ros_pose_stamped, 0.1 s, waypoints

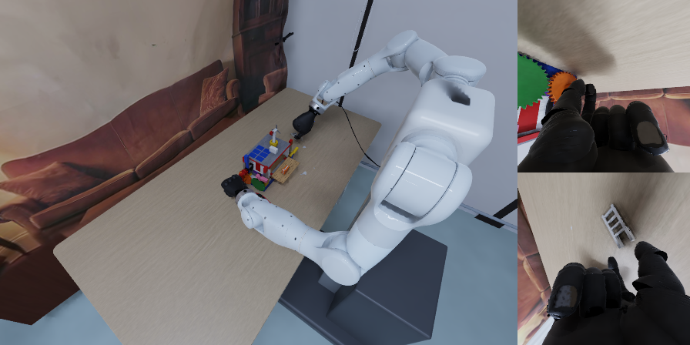R 467 -310 65, -5 -23 -97, -51 -83 22, 46, tips -1 -122 193, 1 -176 197, -6 -136 119, 4 -135 105, 26 -135 103. L 520 139 47, 18 -70 -68, 97 0 26, 15, tips 21 140 188, 21 166 184, -2 143 106, 14 142 90, 40 133 86. Camera 75 610 843, 39 -54 -75, -81 -59 0
right_pose: {position: {x: 0.4666, y: -0.3101, z: 0.0655}, orientation: {x: 0.956, y: -0.267, z: 0.005, w: 0.118}}
right_gripper: {position: 0.0459}
right_thumb: {thumb_x: -0.0006, thumb_y: -0.1219, thumb_z: 0.1933}
right_index: {index_x: 0.0012, index_y: -0.1759, index_z: 0.1968}
right_middle: {middle_x: -0.0057, middle_y: -0.1359, middle_z: 0.1189}
right_ring: {ring_x: 0.0041, ring_y: -0.1345, ring_z: 0.1050}
right_little: {little_x: 0.0256, little_y: -0.1354, little_z: 0.1029}
left_pose: {position: {x: 0.5195, y: 0.1390, z: 0.0465}, orientation: {x: 0.682, y: 0.614, z: -0.182, w: 0.352}}
left_gripper: {position: 0.0148}
left_thumb: {thumb_x: 0.0212, thumb_y: 0.1398, thumb_z: 0.1875}
left_index: {index_x: 0.0212, index_y: 0.1659, index_z: 0.1843}
left_middle: {middle_x: -0.0015, middle_y: 0.1426, middle_z: 0.1058}
left_ring: {ring_x: 0.0141, ring_y: 0.1423, ring_z: 0.0899}
left_little: {little_x: 0.0395, little_y: 0.1332, little_z: 0.0861}

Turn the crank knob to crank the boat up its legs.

right_pose: {position: {x: 0.4605, y: -0.3141, z: 0.0679}, orientation: {x: 0.964, y: -0.259, z: 0.055, w: 0.019}}
right_gripper: {position: 0.0481}
right_thumb: {thumb_x: -0.0002, thumb_y: -0.1222, thumb_z: 0.1932}
right_index: {index_x: 0.0014, index_y: -0.1755, index_z: 0.1966}
left_pose: {position: {x: 0.5196, y: 0.1393, z: 0.0465}, orientation: {x: 0.680, y: 0.616, z: -0.183, w: 0.353}}
left_gripper: {position: 0.0000}
left_index: {index_x: 0.0211, index_y: 0.1660, index_z: 0.1844}
left_little: {little_x: 0.0394, little_y: 0.1333, little_z: 0.0859}
